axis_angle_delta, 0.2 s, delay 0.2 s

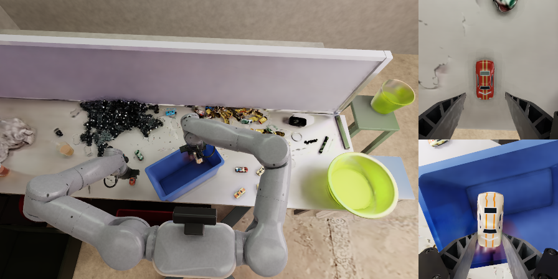R 404 37 225, 2 0 -100, -38 92 -1, 30. L 307 386 52, -1 0 -100, 6 -100 0, 52. Camera -13 -34 1224, 44 1 -90, 5 -100 1

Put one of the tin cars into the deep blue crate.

right position: -0.5 1.0 -12.0; rotation: 0.00 0.07 1.00 13.3; gripper: 0.0
left position: 0.0 0.0 0.0; gripper: 5.0
